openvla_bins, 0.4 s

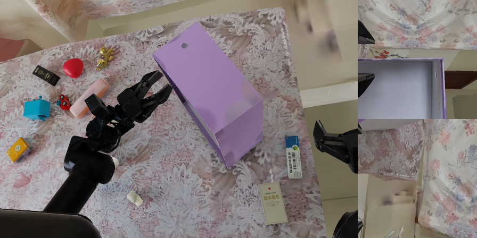R 309 -10 587, 1 -58 82, 94 -27 -21, 107. L -43 -95 829, 77 -63 -14, 53 74 -42, 43. Camera 890, -27 -30 -91

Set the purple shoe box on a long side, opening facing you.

128 128 128 128 128 128 255 135 123 127 128 128 129 101
